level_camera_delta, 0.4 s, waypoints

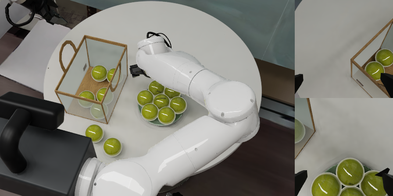R 17 973 741, -3 88 47, 97 -9 22, 88. L -307 858 900, 51 81 29, 48 0 -88, 87. Camera 1165, 1 84 54, 100 -1 0

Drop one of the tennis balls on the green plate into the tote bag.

R570596370491497508501 L500500500500500500501
